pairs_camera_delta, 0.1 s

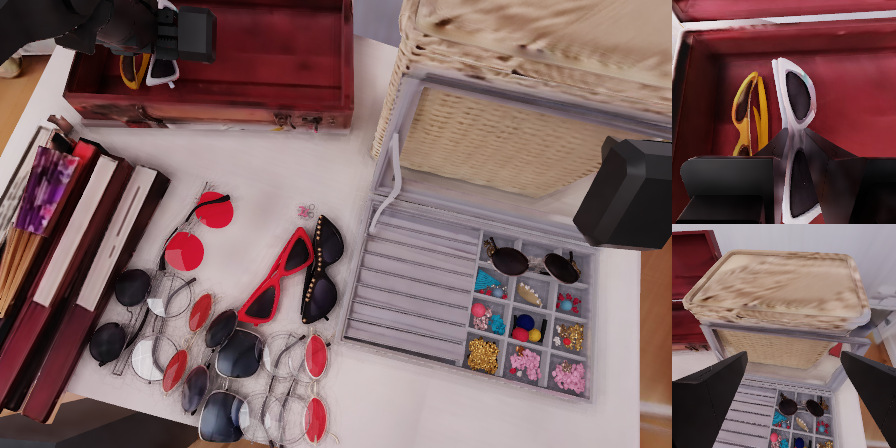R 245 -49 301, 2 -58 81, 99 9 4, 86. L -246 -255 585, -2 -22 98, 100 8 4, 10. Camera 557, 7 -28 -96

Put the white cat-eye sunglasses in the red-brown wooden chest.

R: position x=+0 y=+0 z=+0 rotation rx=-0.1 ry=+0.0 rz=-0.1 | L: position x=+0 y=+5 z=+20 rotation rx=-0.7 ry=-0.3 rz=+0.0 grip=-6
